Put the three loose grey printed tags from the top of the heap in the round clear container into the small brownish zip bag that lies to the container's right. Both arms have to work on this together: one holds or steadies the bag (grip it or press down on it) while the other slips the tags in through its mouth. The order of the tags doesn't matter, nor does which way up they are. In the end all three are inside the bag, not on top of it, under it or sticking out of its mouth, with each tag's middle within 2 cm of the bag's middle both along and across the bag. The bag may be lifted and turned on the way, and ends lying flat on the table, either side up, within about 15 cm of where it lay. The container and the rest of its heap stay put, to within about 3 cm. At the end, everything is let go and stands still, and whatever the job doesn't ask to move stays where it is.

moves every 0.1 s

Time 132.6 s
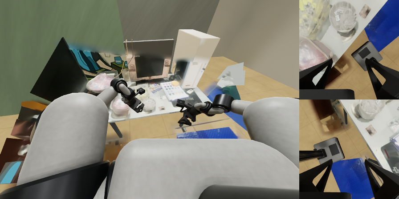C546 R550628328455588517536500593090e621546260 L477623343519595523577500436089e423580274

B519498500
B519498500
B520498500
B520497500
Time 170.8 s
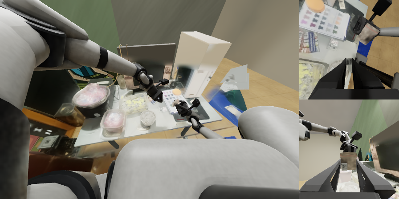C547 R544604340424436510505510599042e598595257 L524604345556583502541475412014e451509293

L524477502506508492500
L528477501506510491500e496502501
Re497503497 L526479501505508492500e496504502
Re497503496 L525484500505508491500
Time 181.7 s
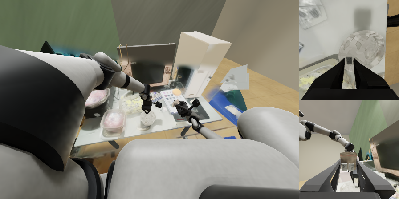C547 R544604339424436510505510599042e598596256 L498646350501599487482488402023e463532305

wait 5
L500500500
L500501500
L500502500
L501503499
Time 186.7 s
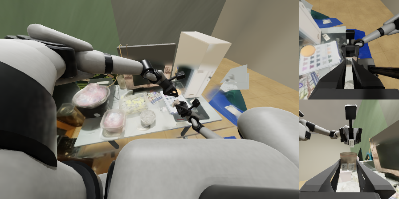C547 R544604340424436510505510599042e598596256 L546592343573567489494491401014e447520298

L517496496499498493500
L519498495499499491500
L518501494499499491500
L514500495499499493500
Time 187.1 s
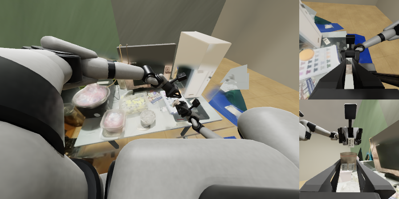C547 R544604340424436510505510599042e598596256 L551593342579560491496490401014e447525299

L512498496499500494500
L507498496499501496500
L502500498
L499501499
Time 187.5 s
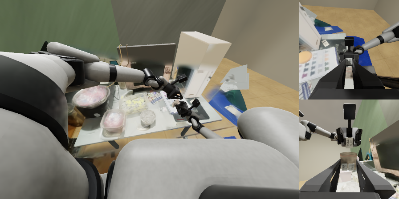C547 R544604340424436510505510599042e598596256 L553594341582557490495489401014e447527300

L498502499
hold
L499498501
L499498501
L500498501
L500498500
L500497500
L500498500
L500498500
L500498500
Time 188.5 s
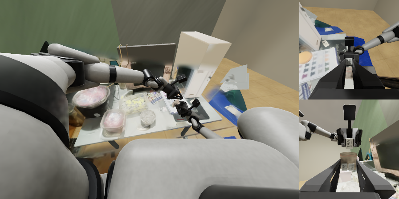C547 R544604340424436510505510599042e598596256 L553594341582556490495490401014e447528300

L500498500
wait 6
L498501500
L497502499
L496503499
L495505498
L496506498
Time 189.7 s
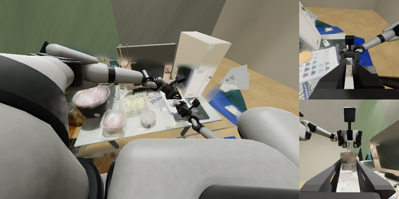C547 R544604340424436510505510599042e598596256 L551595341582556490495491401014e446528299

L496507497
L497505497
L497505498
L497504499
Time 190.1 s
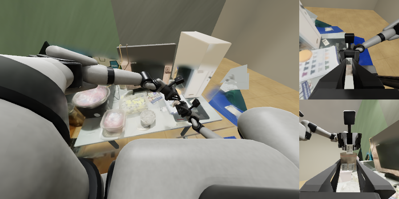C547 R544604340424436510505510599042e598596256 L550597341582556490495491401014e445529299

L498504498
L499503499
hold
hold
hold
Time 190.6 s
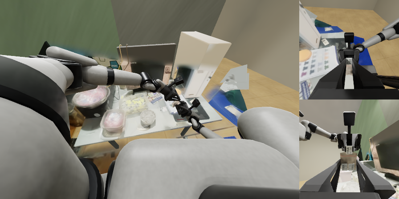C547 R544604340424436510505510599042e598596256 L550597341582556490495490401014e445529299

L500501499500499500514
L500500500500499500511
L500500499500500500506
hold
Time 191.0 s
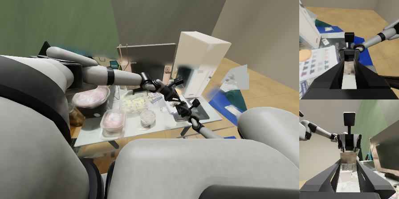C547 R544604340424436510505510599042e598596256 L550598341582556490495490401025e445529299

hold
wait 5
R499501500502499492500 L487495500501500502500
R498503500503498484500 L475489501502500503500
R498505500503497479500 L464488502502500504500
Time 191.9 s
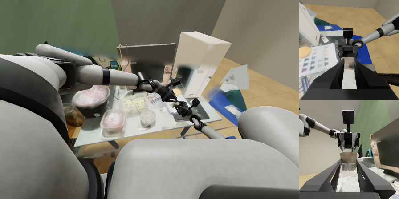C547 R543605340416446508504509600042e600593257 L543597340581558490495490401025e442527296

R498505499504497478500 L463486504504499503500
R497508497504497479500 L463491500503500503500
R495511496503497481500 L463495497503500503500
R496508497502498487500 L475494500503500502500
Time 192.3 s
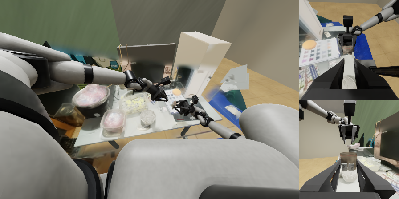C547 R542609339405470504503503600042e607586259 L529596340578562493497493400025e435521289

R496508497502498487500 L475495499502500502500
R495511496502497485500 L472496497502501502500e485495483
R496509496502497487500 L472497498502500502500e485496483
R496508497502498487500 L470499499502499502500
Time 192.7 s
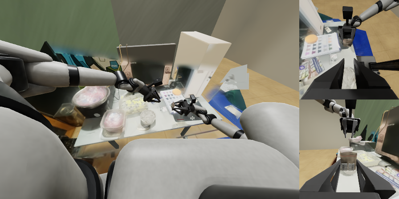C547 R540612338401487500500499600042e609582260 L518597339576564494497495400025e430519283

R494512496502498484500 L469499496502500502500
R496511496502498486500 L473498496
R496511497502498486500 L470500498502500502500
R494515496502497484500 L468497498503501502500
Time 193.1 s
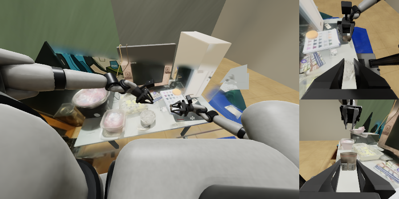C547 R538618337400507498497497600042e612577261 L506598336575566495496497400025e426518277

R495512496502497487500 L471498498503500503500
R496512497503498486500 L469497499503499503500
R495516496502498483500 L467495500503500503500
R495512495502498487500 L473495501
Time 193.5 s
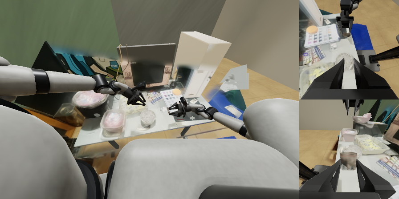C547 R535623336404526495494495600042e613574263 L494599335572569496496499400025e423516271

R496513497503498486500 L486495503
R494519495503497481500 L498495503
R492520494503496479500 L501495502
R493518497504497480500 L501495502
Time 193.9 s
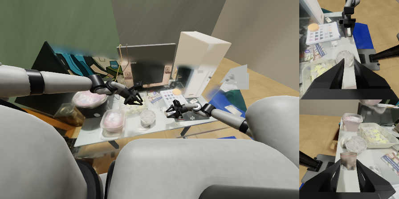C547 R532632334414550493488494599042e614571265 L492599335572569497497499400025e422515270

R494519498504497480500 L501495502
R492519496504497480500 L502495502
R491517497504497480500 L501495502
R490515498504497481500 L501496501
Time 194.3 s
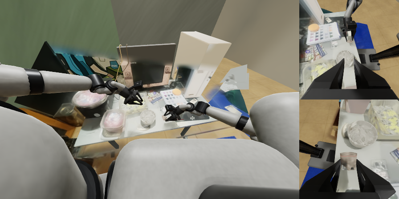C547 R531641332433574492483495598042e612569268 L492599335572569497496500400025e422515269

R492514499504497481500 L501497501
R492514499505496481500 L501498501
R492512499505496481500
R492512499504496481500
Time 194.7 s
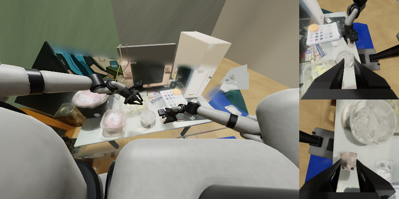C547 R529649331457590494478496597042e608570273 L492599335572569497496500400025e423515270

R493510500503496481500
R494509501503497481500
R498505504503498488500
R500505503503498488500
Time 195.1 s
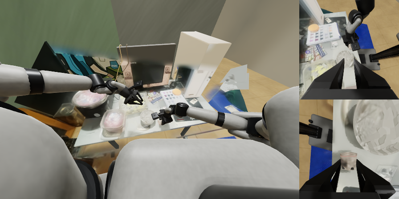C547 R526652331477597496473497596042e601572280 L492599335572569497496500400025e423515270

R503507502503498484500
R500505500502498488500
R497502502501499496500e492504504
R503505504
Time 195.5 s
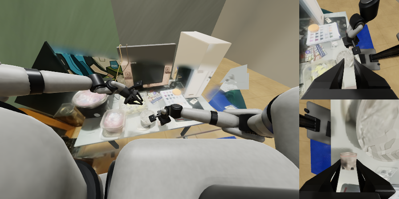C547 R526654331489599498470499595042e597572284 L492599335572569497496500400025e423515270

R504509502
R503510499
R501505501
R501502502
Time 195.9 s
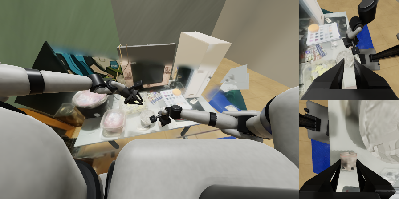C547 R527657330490599496471501596042e597573283 L492599335572569497496500400025e423515270

R501500503
R502500502
R502500502
R502500502
R502500502
R501500501
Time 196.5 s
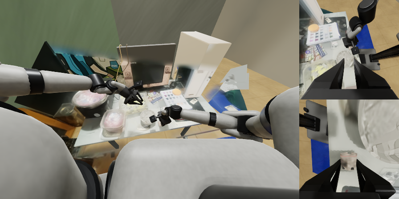C547 R527657330490599497471500596042e597574283 L492599335572569497496500400025e423515270

R501500501
hold
R500499500500500500518
R500499500500500500518
